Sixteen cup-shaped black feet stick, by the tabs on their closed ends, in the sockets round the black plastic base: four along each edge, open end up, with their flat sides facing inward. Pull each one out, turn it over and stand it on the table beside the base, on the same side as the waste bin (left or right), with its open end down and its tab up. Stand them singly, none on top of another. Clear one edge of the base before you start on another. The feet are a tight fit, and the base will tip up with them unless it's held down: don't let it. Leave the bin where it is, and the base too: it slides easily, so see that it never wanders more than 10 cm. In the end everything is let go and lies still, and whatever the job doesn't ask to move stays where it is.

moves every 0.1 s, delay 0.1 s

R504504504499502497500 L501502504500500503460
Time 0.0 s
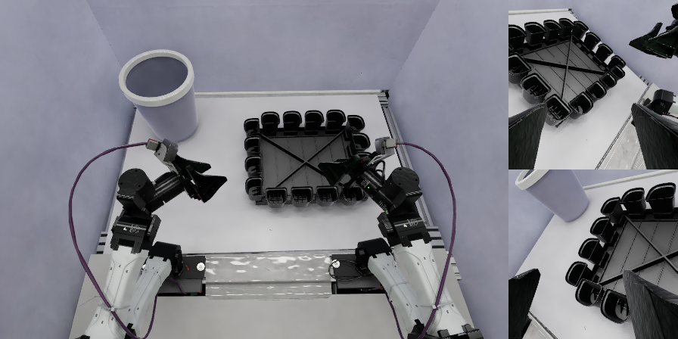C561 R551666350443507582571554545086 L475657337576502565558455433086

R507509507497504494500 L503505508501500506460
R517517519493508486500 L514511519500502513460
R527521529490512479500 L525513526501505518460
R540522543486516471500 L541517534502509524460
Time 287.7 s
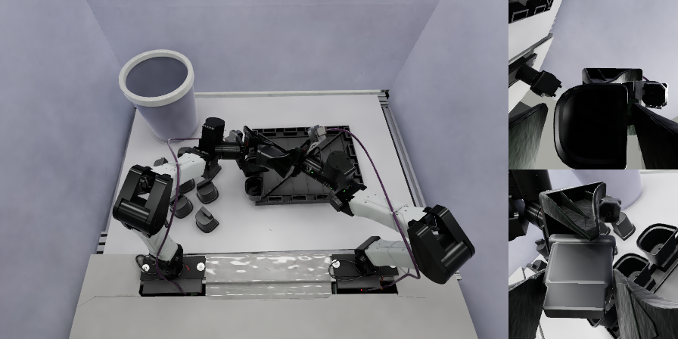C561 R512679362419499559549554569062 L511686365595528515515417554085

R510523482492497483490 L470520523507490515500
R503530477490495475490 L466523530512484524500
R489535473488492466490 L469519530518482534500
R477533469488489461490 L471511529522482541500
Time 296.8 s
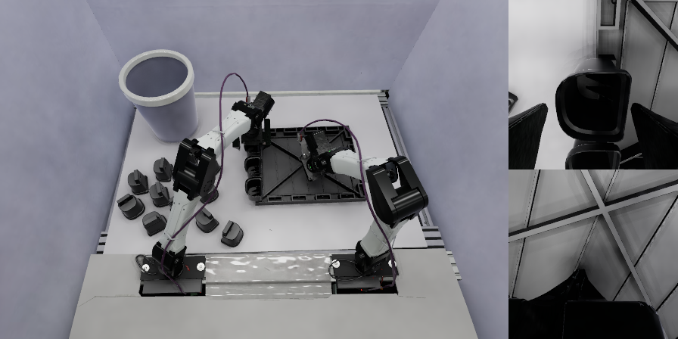C561 R549736374482590539591500541000 L495720397496592538600502505085

R506519482491501496500 L503507506503500498500
R508524477489501495500 L502505505
R510528471487500494500 L502501505
R514533464483501493500 L502500505
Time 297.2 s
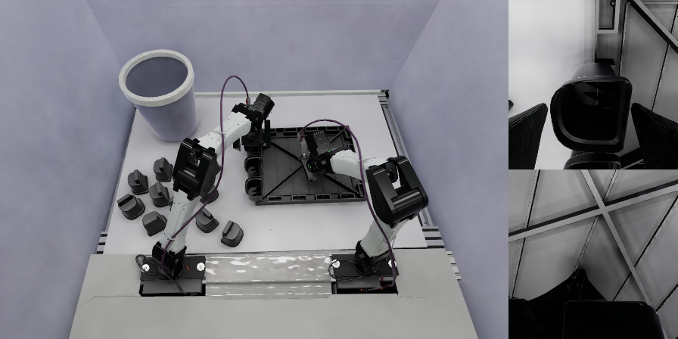C561 R549736374482590539591500541000 L495722398496592539600502505085

R517538457480501491500 L501500504
R520543449477501490500 L500500503
R524548442474501488500 L500500503
R532557423466501485500 L500500502
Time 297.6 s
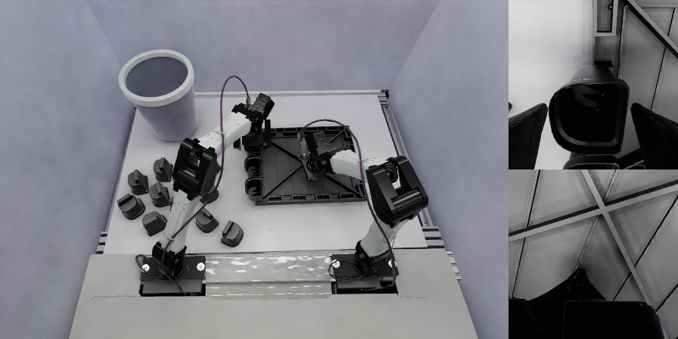C561 R549736374482590539591500541000 L496722398497592540600501505085

R541566404458501481500 L500498502
R539562408460501482500 L500498502
R538559410461501483500 L500497501
R538559410461501483500 L499497501
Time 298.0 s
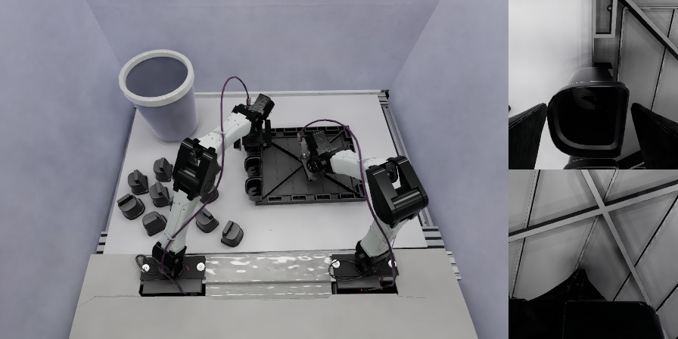C561 R549736374482590539591500541000 L496722399497592540600501505085

R538559410461501483500 L499497500
R538559410461501483500 L499497500
R538559411461501483500 L500497500
R538558410461501483500 L501497500
R538558410461501483500 L501498499
R538559410461501483500 L501498499
R538559410461501483500 L501498499
R538559410461501483500 L501498499
R538559410461501483500 L501498500
R538558411461501483500 L501498499
R538558410461501483500 L500498499
R538558410461501483500 L500498500
R538559410461501483500 L500498499
R538559410461501483500 L501498500
R538559410461501483500 L500498500
R538558410461501483500 L500498500
R538558411461501483500 L500498500
R538559410461501483500 L501498500
R538559410461501483500 L500498500
R538559410461501483500 L500498500
R538559410461501483500 L501498500
R538559410461501483500 L500498500
R538558410461501483500 L501498500500500499460
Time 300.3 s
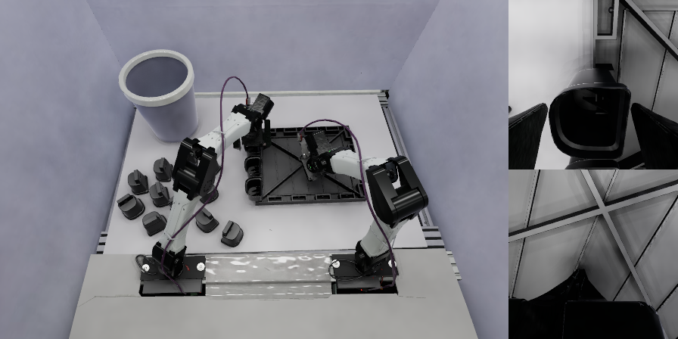C561 R549736374482590539591500542000 L495722399497592540600501506085

R538559410461501483500 L500499500500500499460
R538559410461501483500 L501499500500500499460
R538558410461501483500 L500499500500500500460
R538558410461501483500 L500499500500500500460
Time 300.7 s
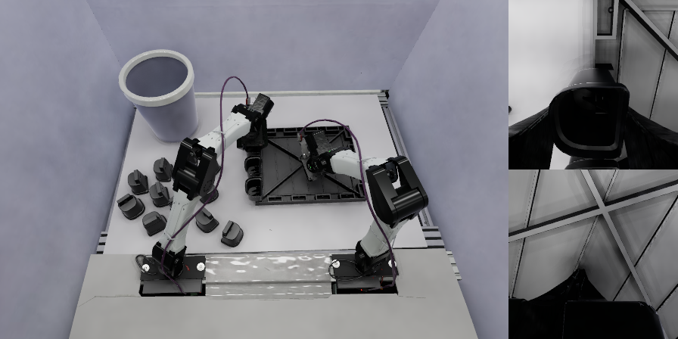C561 R549736374482590539591500542000 L496722399497592540600501505060

R538559410461501483500 L501499500500500500460
R538558410461501483500 L504488505503500497490
R538559410461501483500 L507477510507499495490
R538558411461501483500 L510462516511499493490
R538559410461501483500 L514448521515499490490
R538559410461501483500 L515435524518499488490
R538559410461501483500 L517423526520499487490
R538558410461501483500 L516414526521499487490
R538559410461501483500 L516405525521499486490
R538559410461501483500 L516408525521499486490
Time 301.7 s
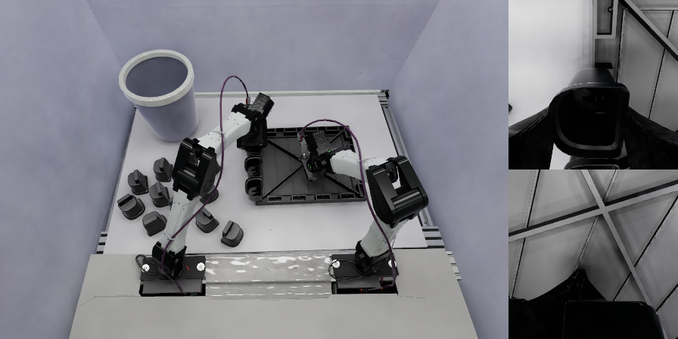C561 R549736374482590539591500542000 L496721399497592540600500505060

R538558411461501483500 L515414526521498487490
R538559410461501483500 L511435520517498489490
R538559410461501483500 L506476511508498495490
R538558410461501483500 L503508507
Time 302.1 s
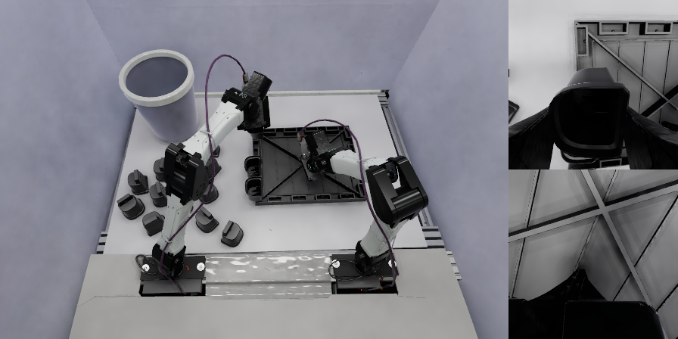C561 R549736374482590539591500542000 L499695404508582557599487504060

R538559410461501483500 L503516507
R538559410461501483500 L503515507
R538558411461501483500 L503514506
R538558410461501483500 L502509505
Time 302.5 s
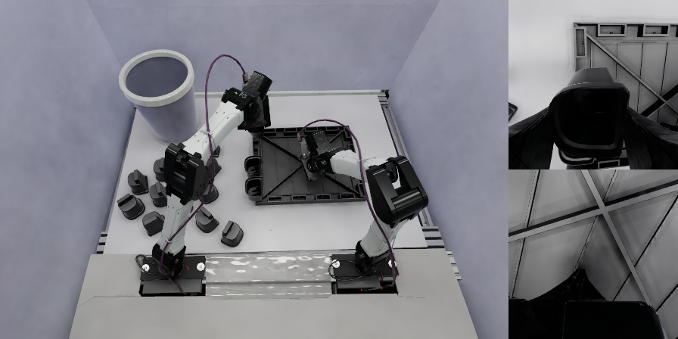C561 R549736374482590539591500542000 L499697405508582556599487505060

R538558410461501483500 L501500504
R538559410461501483500 L500495503
R538559410461501483500 L499495502
R538559410461501483500 L499496501
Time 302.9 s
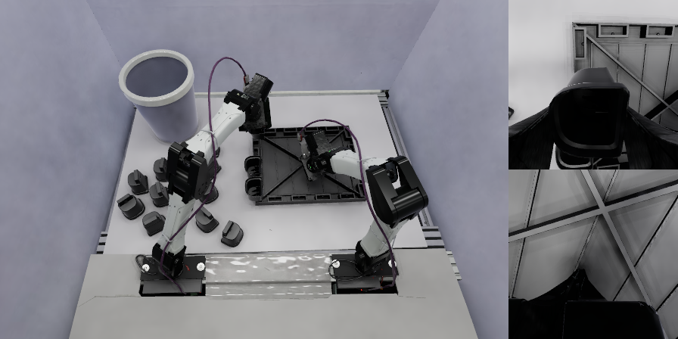C561 R549736374482590539591500542000 L500699406508582556599487505060

R538559410461501483500 L499496500
R538558410461501483500 L499496500
R538559410461501483500 L500497499
R538559410461501483500 L500497499
